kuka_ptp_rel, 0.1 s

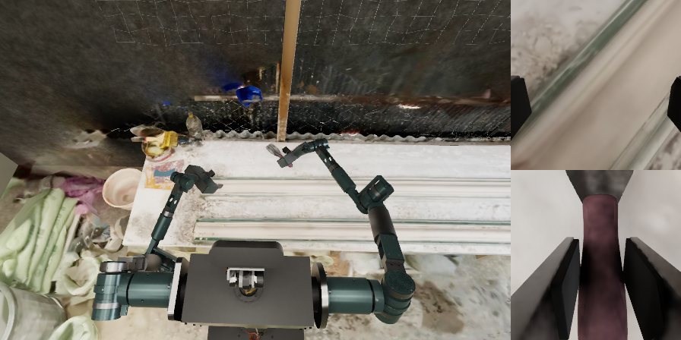R joints -25 83 28 -36 65 57 -19, 706 -142 56, 35 31 -89, 65 -76 -1, 25. L joints -104 -91 114 -104 -17 84 20, 561 210 76, 39 -42 -82, -74 -67 -1, 80. Camera -103 -35 1325, 50 3 -86, 3 -100 -2

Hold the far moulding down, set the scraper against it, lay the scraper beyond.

R: PTP_REL {A1 -0.07, A2 0.01, A3 0.03, A4 0.17, A5 0.01, A6 -0.05, A7 -0.13}
R: GRIP(0.0)
L: GRIP(79.4)
